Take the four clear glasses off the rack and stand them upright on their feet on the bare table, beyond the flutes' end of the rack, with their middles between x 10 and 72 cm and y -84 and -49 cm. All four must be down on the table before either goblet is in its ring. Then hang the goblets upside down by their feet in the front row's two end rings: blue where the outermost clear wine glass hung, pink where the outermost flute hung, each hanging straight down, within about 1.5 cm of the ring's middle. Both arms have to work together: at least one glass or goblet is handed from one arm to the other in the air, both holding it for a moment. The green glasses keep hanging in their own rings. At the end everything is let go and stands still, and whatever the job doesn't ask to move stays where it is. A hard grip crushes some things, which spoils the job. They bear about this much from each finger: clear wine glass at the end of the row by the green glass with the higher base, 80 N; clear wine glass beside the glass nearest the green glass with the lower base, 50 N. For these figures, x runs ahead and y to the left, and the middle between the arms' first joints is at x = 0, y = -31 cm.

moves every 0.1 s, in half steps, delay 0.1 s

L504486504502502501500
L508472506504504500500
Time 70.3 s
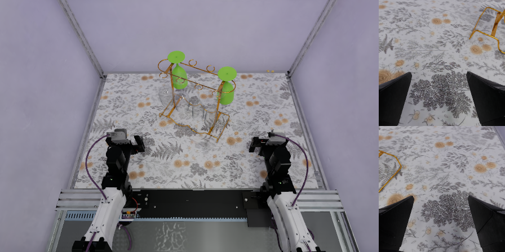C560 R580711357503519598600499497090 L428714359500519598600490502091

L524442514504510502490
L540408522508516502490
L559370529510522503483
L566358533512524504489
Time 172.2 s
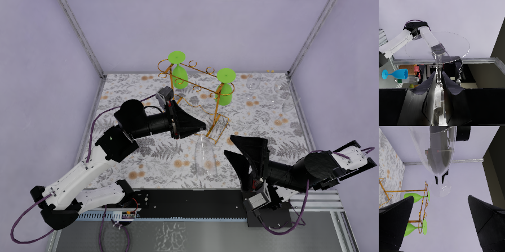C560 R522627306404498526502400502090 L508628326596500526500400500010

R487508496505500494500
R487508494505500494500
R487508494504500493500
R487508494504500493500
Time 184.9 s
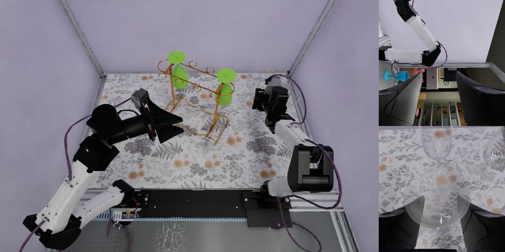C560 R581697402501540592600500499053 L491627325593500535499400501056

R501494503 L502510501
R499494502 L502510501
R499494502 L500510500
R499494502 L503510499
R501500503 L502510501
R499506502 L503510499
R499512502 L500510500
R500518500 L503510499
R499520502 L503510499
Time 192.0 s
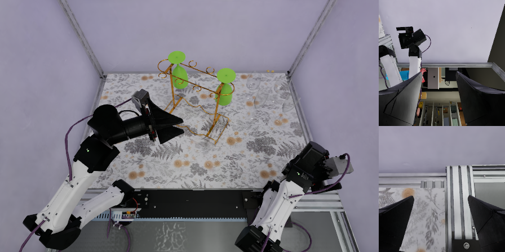C560 R630702305591542494494499400090 L491628325594501535501400501056

R504522393486560502500
R499518390486560502500
R490514390487558500500
R484512389488558501500
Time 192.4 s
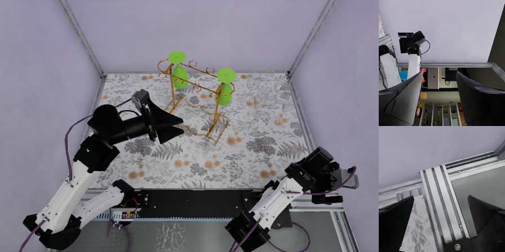C560 R632703290585541467465496406090 L491628325594501535501400501056

R484510420488542501500
R477504421489540499500
R471500419490540497500
R473502428492536498500
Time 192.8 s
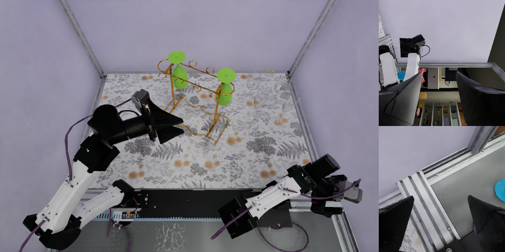C560 R630703279577540450446496416090 L491628325594501535501400501056

R465502422492540498500
R461502425491538500500
R465502436491532500500
R456500431491536500500
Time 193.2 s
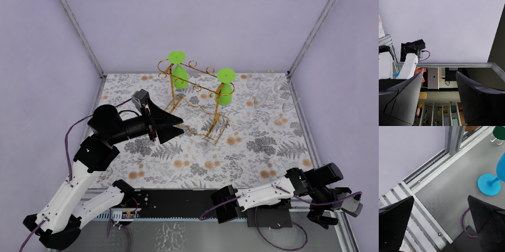C560 R624702267564537433428498430090 L491628325594501535501400501056

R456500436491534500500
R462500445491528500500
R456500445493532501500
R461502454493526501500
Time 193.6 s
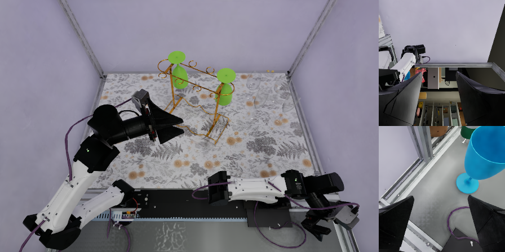C560 R618701258552533421417498444090 L491628325594501535501400501056

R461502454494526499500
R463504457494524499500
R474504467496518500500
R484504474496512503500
